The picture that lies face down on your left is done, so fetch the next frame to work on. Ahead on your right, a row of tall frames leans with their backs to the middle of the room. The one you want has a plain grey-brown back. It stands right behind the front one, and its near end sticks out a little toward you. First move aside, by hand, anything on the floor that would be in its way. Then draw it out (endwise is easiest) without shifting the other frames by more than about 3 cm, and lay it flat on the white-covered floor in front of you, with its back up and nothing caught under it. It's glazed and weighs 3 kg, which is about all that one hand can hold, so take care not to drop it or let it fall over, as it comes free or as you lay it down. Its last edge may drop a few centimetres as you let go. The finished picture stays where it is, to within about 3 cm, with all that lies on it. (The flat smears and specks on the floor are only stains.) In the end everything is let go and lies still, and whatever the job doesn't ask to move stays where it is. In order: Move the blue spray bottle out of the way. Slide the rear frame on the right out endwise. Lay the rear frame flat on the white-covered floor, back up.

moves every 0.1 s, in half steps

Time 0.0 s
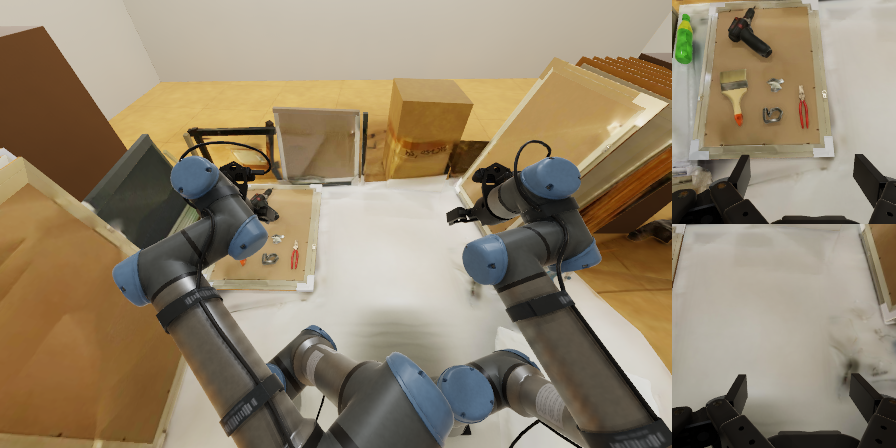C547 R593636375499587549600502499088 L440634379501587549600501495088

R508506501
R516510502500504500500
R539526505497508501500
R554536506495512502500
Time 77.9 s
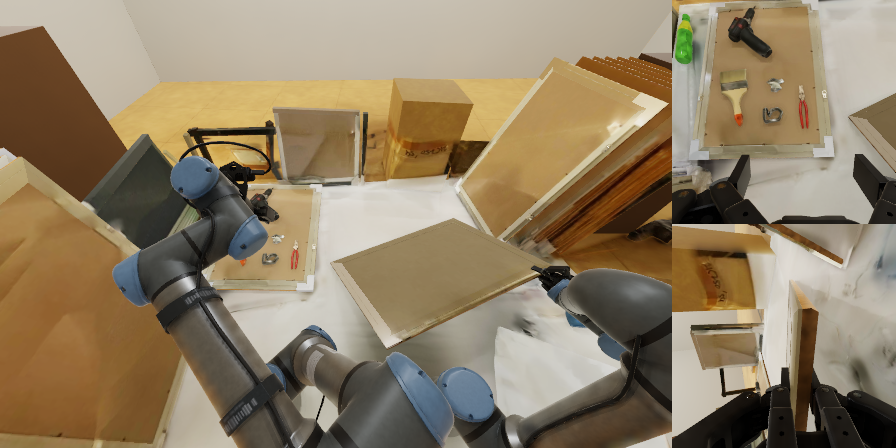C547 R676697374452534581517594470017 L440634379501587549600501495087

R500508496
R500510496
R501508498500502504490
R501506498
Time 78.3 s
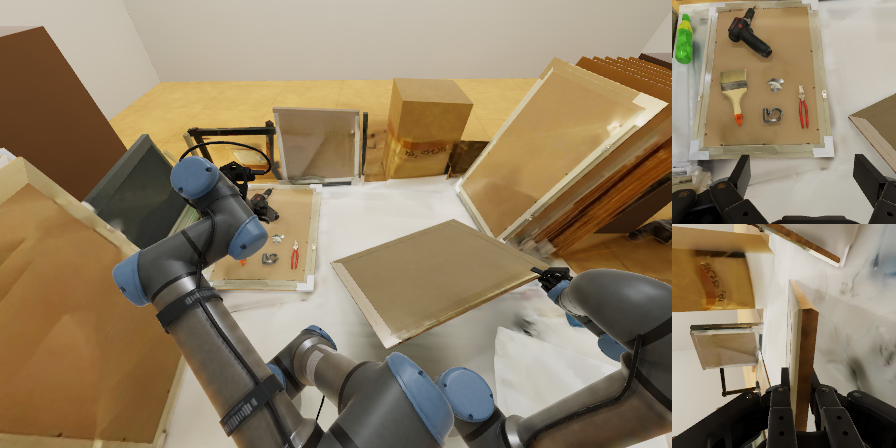C547 R676699373452534581516594470017 L440634379501587549600501495087

R501506498
R499506497
R500508496
R500506496
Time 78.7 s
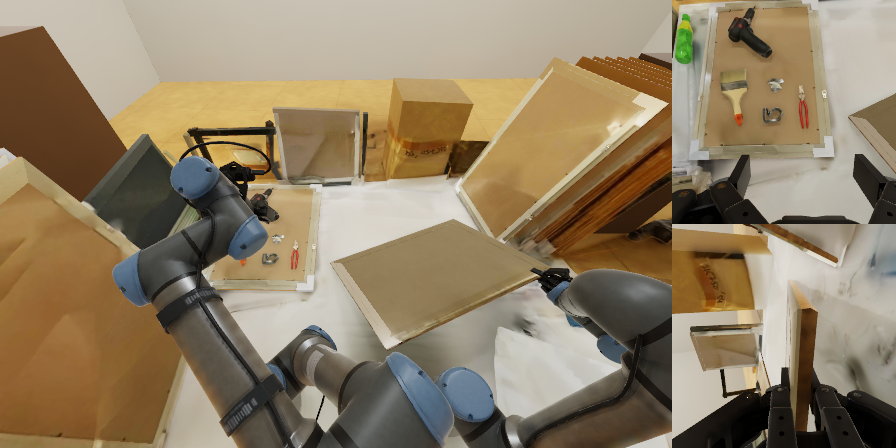C547 R676699373453534581515594470017 L440634379501587549600501495087

R499508497500500504490
R499506497
R501508498
R501506498
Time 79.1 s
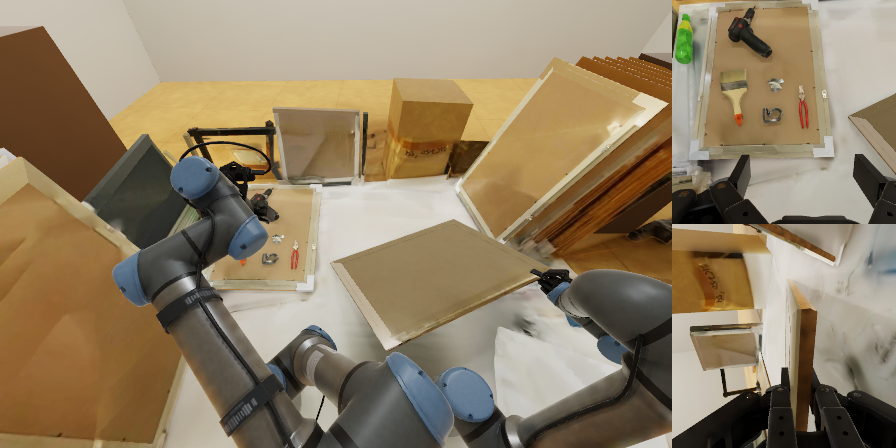C547 R676700373452534581515594469017 L440634379501587549600501495087

R501506498
R501504498500502504490
R501504498
hold
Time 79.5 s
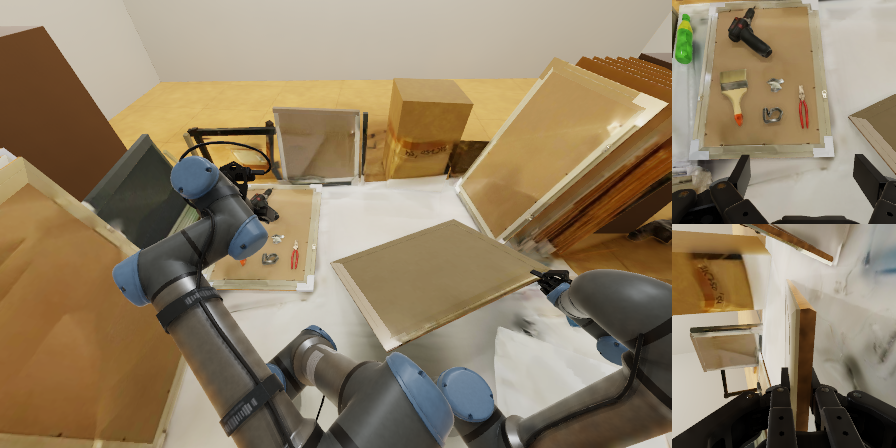C547 R676701372452534581514594469017 L440634379501587549600501495087

hold
hold
hold
hold
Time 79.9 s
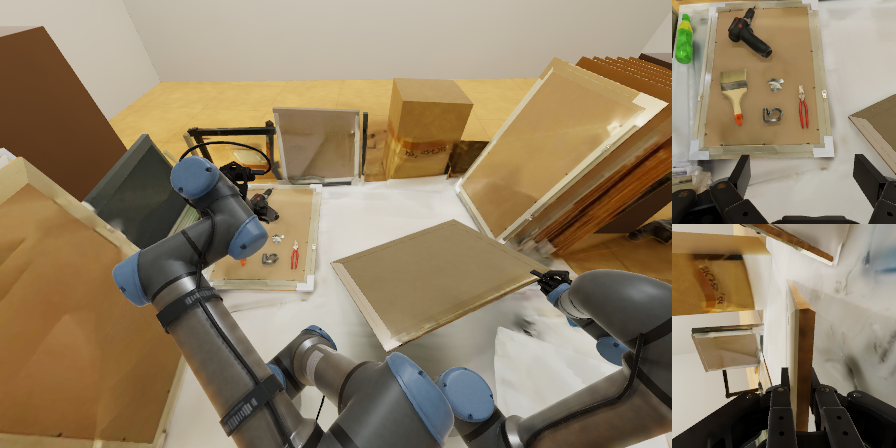C547 R676701372452533582513594470017 L440634379501587549600501495087

hold
hold
R498506499499500497514
R498512499497500497505
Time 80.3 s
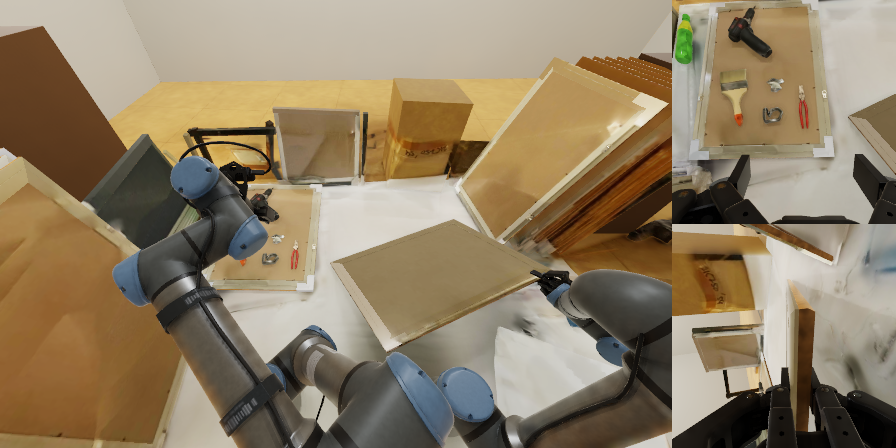C547 R676701372452533582513594470017 L440634379501587549600501495087

R497526501492498493519
R499538504488498491511
R496550505483498489530
R496556505482500486518
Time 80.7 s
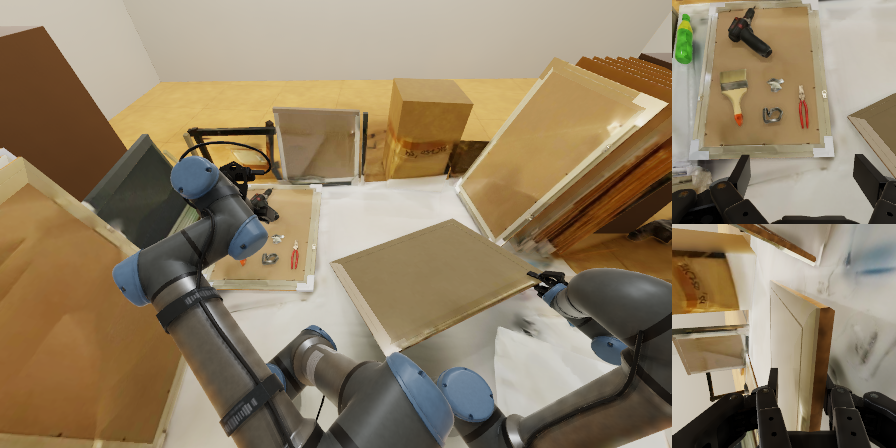C547 R676708372454542578518591463042 L440634379501587549600501495087

R493558508482498486531
R492556510482498486518
R492552510483498489526
R493550508485500490514
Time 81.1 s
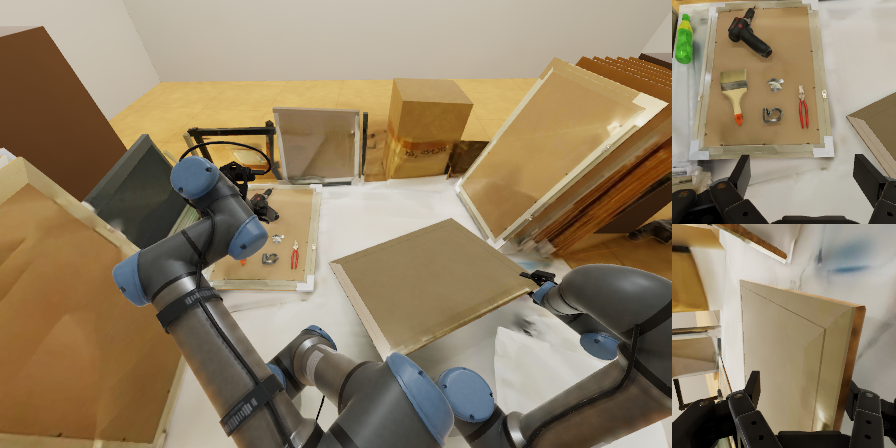C547 R675717374457552573525585454067 L440634379501587549600501495087

R494548509487500490520
R494546509488500491509
R496544505488498491508
R498542499490498492500
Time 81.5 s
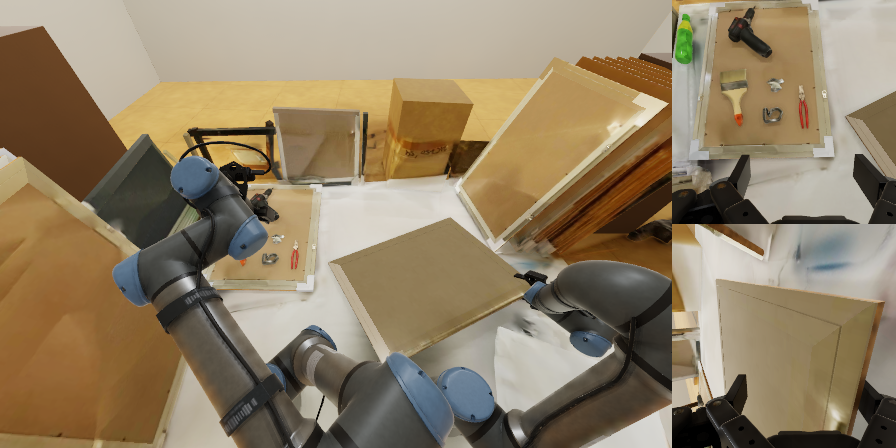C547 R674726375459561569530580447088 L440634379501587549600501495087

R503530493492498493500
R507520488495500496500
R513508479
R516504470
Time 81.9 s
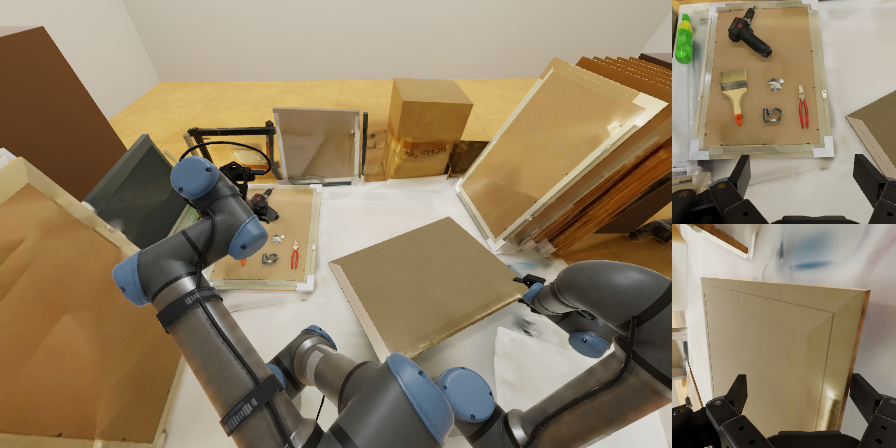C547 R675729373461563567531578445088 L440634379501587549600501495087

R518500466
R500500500
R500500500
R486504525
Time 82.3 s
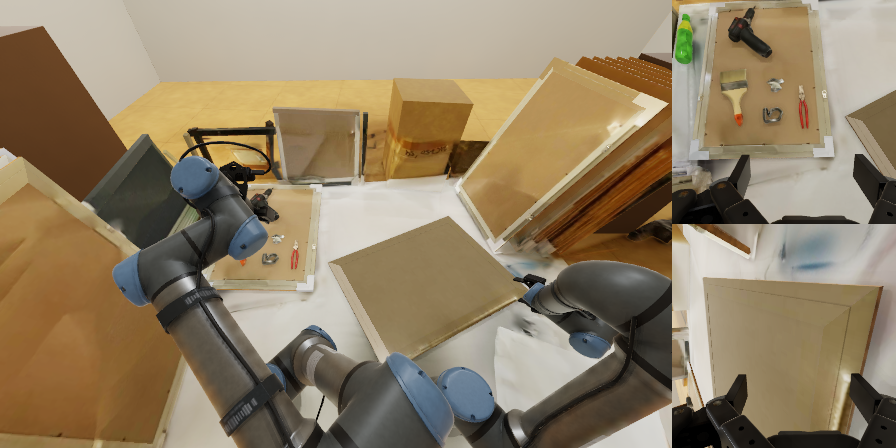C547 R674729373461563567532578446088 L440634379501587549600501495087

R499506497
R501506496
R501504498
R501504498
R501504498
R501504498
R501496496
R502488494
R507464488
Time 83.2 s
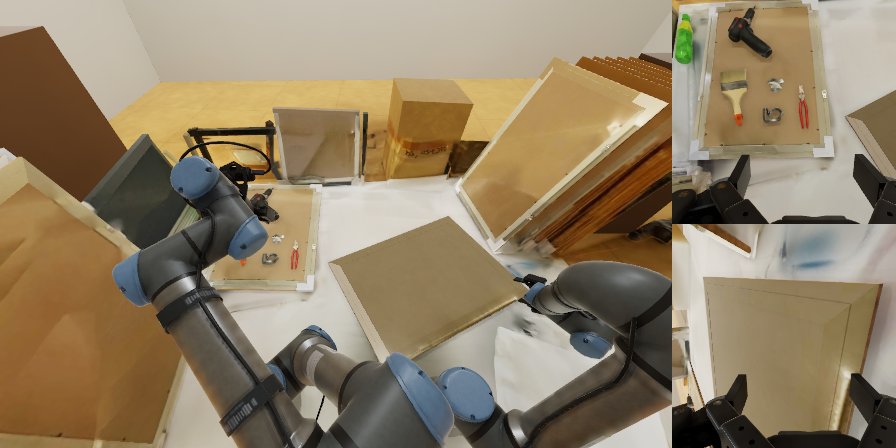C547 R674728372460563567531578445088 L440634379501587549600501495087

R508448484
R513420477
R512406475
R515394472
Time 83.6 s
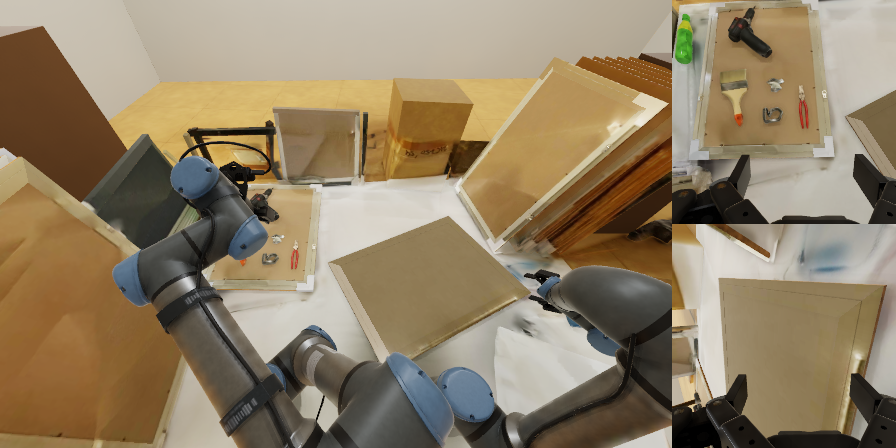C547 R676713368460563567531578445088 L440634379501587549600501495087

R514394471
R512410475
R511422478
R506450485
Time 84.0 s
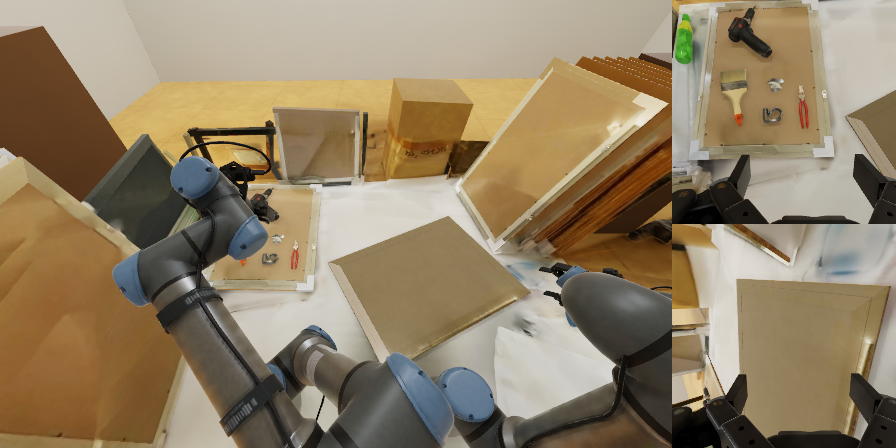C547 R678697364460563567531578445088 L440634379501587549600501495087

R506464490
R502488494
R503496497
hold
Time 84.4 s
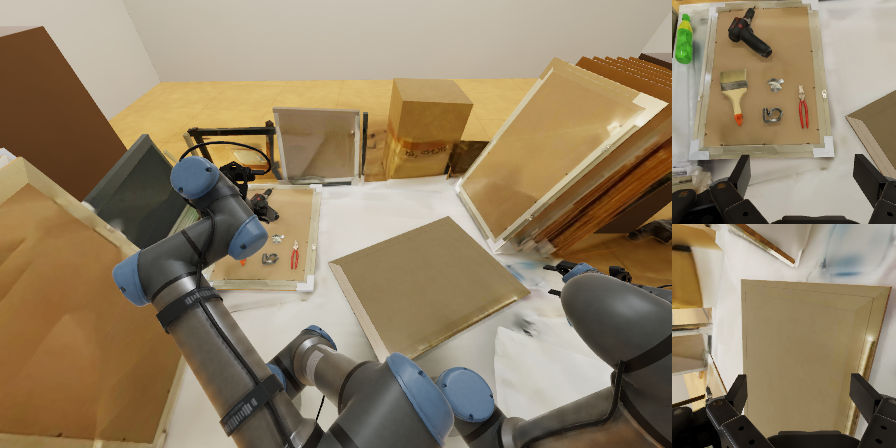C547 R678694364461563567531578445088 L440634379501587549600501495087

hold
hold
hold
hold
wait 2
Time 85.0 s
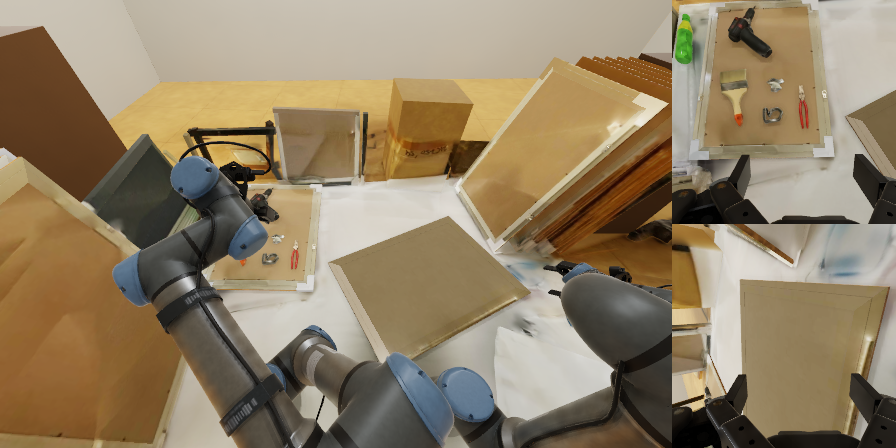C547 R678695363461563567532577445088 L440634379501587549600501495087

hold
hold
hold
hold
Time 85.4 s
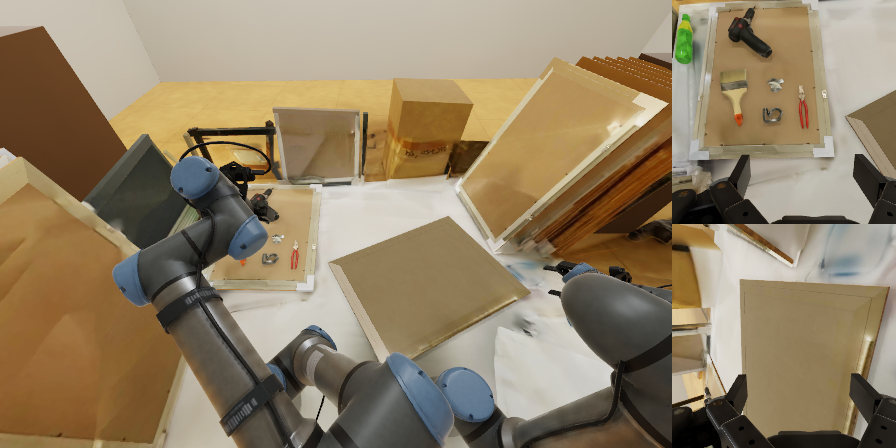C547 R678695363461563567532577445088 L440634379501587549600501495087

hold
hold
hold
hold
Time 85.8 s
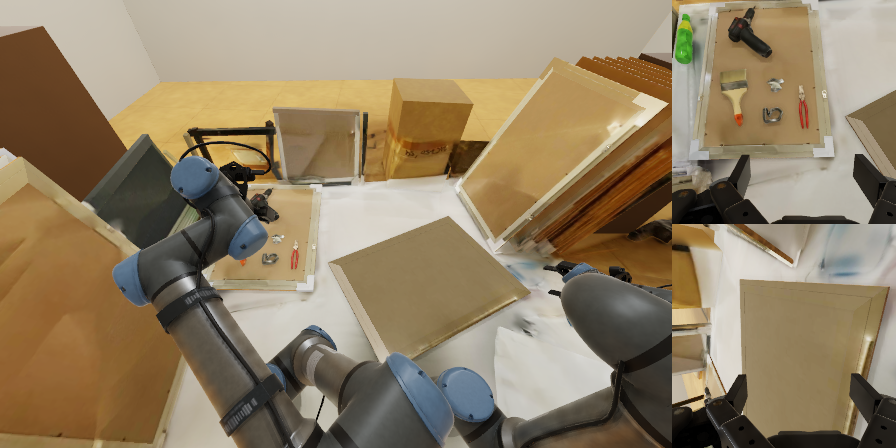C547 R678695363461563567532577445088 L440634379501587549600501495087

done
